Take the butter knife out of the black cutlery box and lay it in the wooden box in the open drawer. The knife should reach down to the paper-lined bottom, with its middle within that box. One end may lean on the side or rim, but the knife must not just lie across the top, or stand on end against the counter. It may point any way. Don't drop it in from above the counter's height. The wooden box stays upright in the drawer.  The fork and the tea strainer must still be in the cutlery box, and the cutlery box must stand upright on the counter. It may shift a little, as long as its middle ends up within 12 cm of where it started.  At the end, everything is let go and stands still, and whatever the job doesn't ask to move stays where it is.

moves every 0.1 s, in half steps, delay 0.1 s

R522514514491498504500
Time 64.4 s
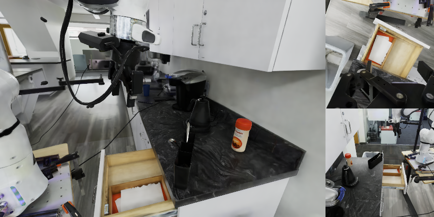C522 R469544361485599502435488575088e366455329

R543528526482494509500
R552532531478494510500
R571540537472494511500
R583544540468494513500
R587542539468494511500
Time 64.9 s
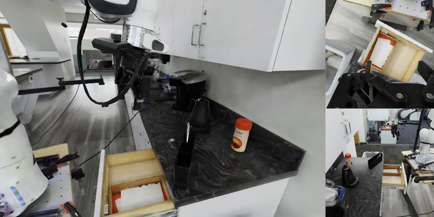C522 R473549366480598494433491573088e376452334

R590544541466494512500
R590546541467494514500
R585542540467494514500
R584544538465494514500
R582544539463494515500
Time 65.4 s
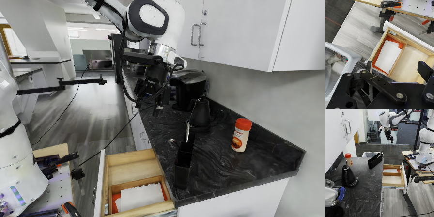C522 R486559373474593476429498571088e399452349

R580540538466494516500
R581544539466494516500
R581546539465494514500
R577546537467494514500
R574546536467494514500
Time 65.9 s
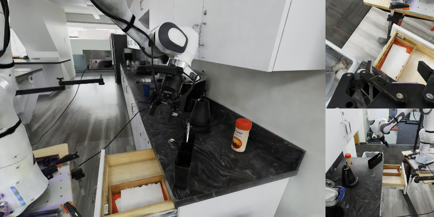C522 R497568380468585458425505566088e420460365

R569540534468496513500
R563534530471496509500
R554526525477498507500
R540514519482500504500
R534506515484500503500
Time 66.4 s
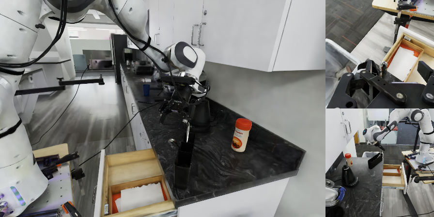C522 R506578385464575444422509562088e434473377

R530502512486500502500
R527500511487500502500
R523502511488500503500
R523504511488500503500
R522504509488498503500
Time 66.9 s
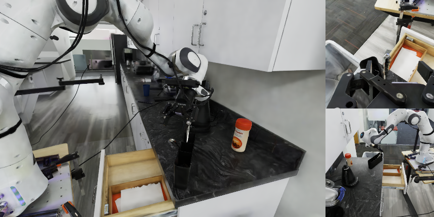C522 R510580387463571440422511561088e439480381

R522504509490498502500
R518502509492498502500
R514496507494498501500
R511492504
R508488503
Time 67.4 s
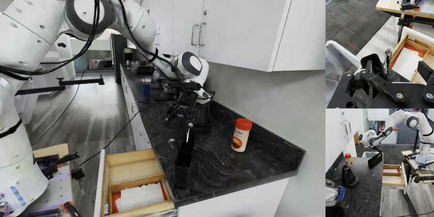C522 R512583388462568437421512560088e442485384

R507486501
R504486500
R505490502
R503496501
hold
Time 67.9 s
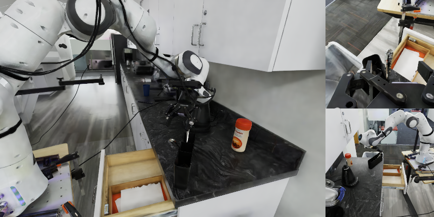C522 R513581388463567436421513560088e442485384

hold
hold
hold
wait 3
R500528491500502500491
R502556481500502500491
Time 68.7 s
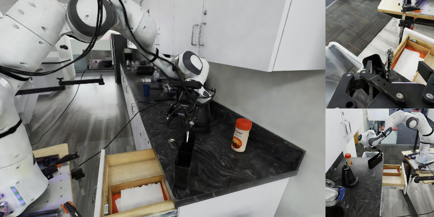C522 R513582388463567436421513560087e442487384

R502558481500502500493
R503572479500500500492
R503578479501500497491
R502572481503500496485
R501564484503500496491
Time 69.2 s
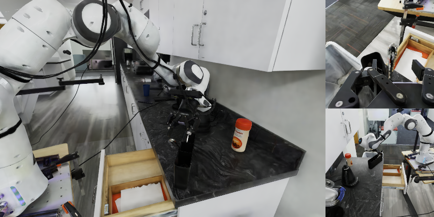C522 R513591385461565435421512560069e445490385

R501542488502502495494
R501524493502502495500
R500512496502502495460
R501508497504502494460
R501508497504502494460
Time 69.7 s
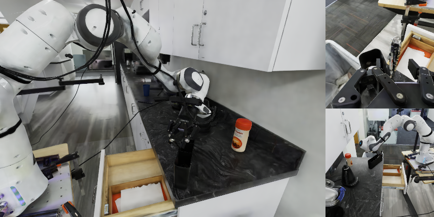C522 R513597384461565435420511559052e446493385

R501508497504502494460
R498506496502502495463
R494502496501502497474
R495498498502500499484
R495498498502500499485
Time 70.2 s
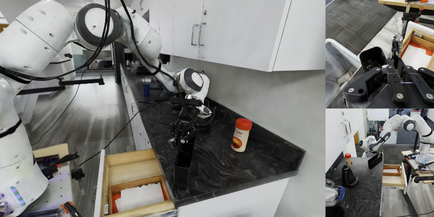C522 R514598384462566436421513560015e446492385

R496498500500500500486
R496498500500500500486
hold
hold
hold
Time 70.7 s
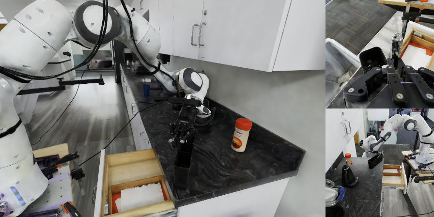C522 R513598383462567436421513560015e445491384

hold
R494474496
R489450492
R479416483
R471386476
R466368470
R464360466
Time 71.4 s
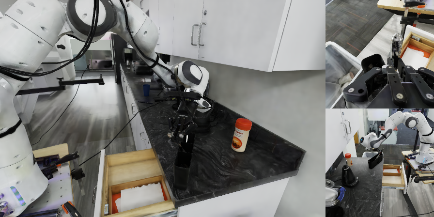C522 R511588382462568437422513561014e442485382

R464370466
R467382467
R475422474497496504490
R484456481497496504490
R491482486496496506490
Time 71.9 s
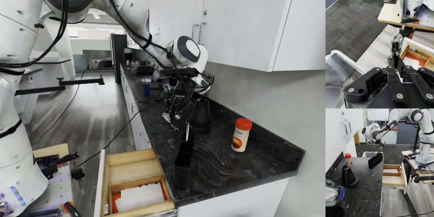C522 R506568378462569438423514562014e434473376

R498494490496496506490
R503496492495496504490
R506492493495496504490
R506492495497496504490
R506494499
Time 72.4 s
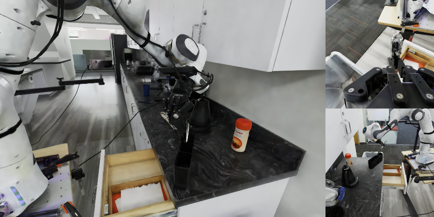C522 R505567377462568437422513561014e432471376

R505496502
R506498504
R506498504
R506500504
R505502502
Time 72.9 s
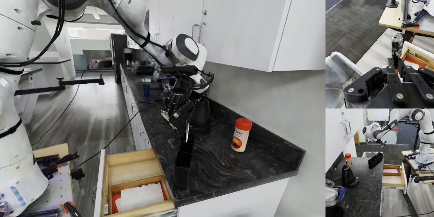C522 R505566377462567436421512560015e432471376

R503502501
hold
hold
hold
hold
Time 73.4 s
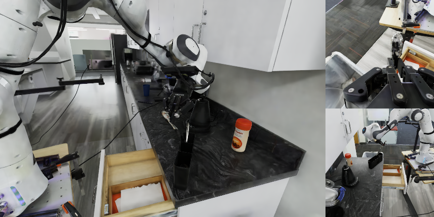C522 R506566377462567436421513560015e432471376

hold
R470502497506504495490
R440504495513506490490
R423506492516508488490
R402514493521512483490
R388520493525514482490
R378526494527514478490
R398524495523512483490
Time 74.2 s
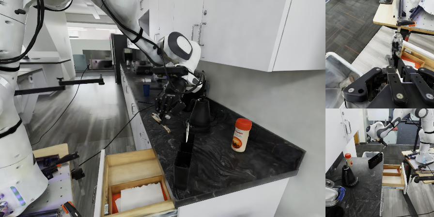C522 R496568375463572442424512564015e425464371

R398532495524512480490
R400544499524512480490
R394554499526514479490
R411544500521512483490
R414552501523512483490
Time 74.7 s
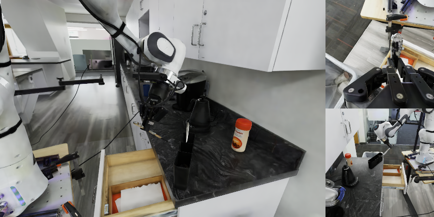C522 R482574374466581452428511569015e413456361

R419560503524514480490
R417572502527516478490
R431556499523514483490
R435562498523514483490
R443570500525516482490
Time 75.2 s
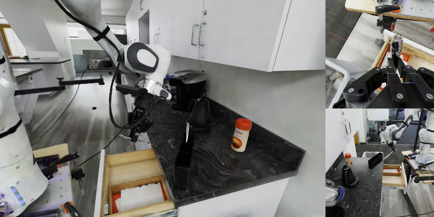C522 R471585373471588462432509573015e405453355

R443582500526518479490
R451564499521516483490
R455568499521516483490
R462572505525518482490
R464584504526518481490
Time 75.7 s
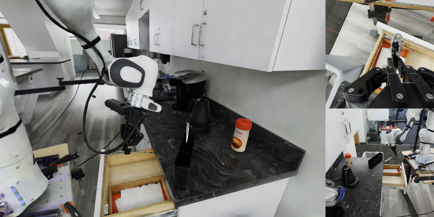C522 R465598373477594473436506577015e404452353

R469568499520516486490
R472574498518514487490
R480582500518514487490
R485594501520514486490
R485578496513510490490
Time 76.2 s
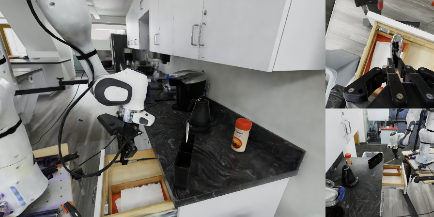C522 R462611374483598486442502582015e408454356

R488582493508508494490
R493586494505506496490
R495596498505504496490
R496578497
R502582499504504494490
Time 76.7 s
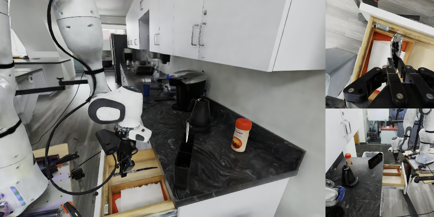C522 R460626373486598490444500583015e420460364

R507586501506504490490
R510596502507504488490
R506578499506504490490
R506582499506504490490
R510586502510504489490
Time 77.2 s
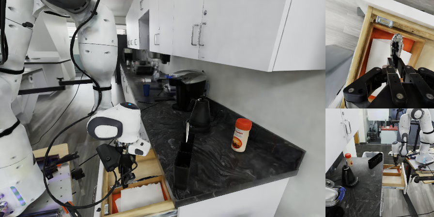C522 R461641374489599492444500583015e435471370

R511588504511506486490
R507572501508506489490
R504566500506506490490
R504556505506504490490
R505548506508504489490
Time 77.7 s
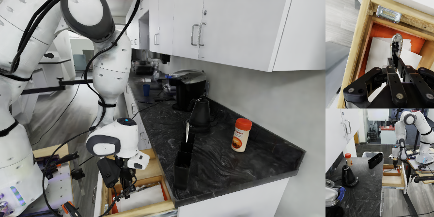C522 R462655373494600496445500583015e448485371

R503540505508502489490
R502532504507502492490
R501524502506502493490
R502518504506504493490
R500514504506504493490
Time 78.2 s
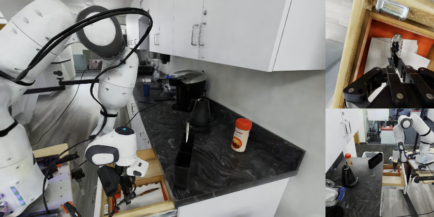C522 R463663374497600497444501583015e454494372

R498514505505504496490
R497514504505504496490
R497512504505504496490
R497506504505504496490
R497502504505504497490
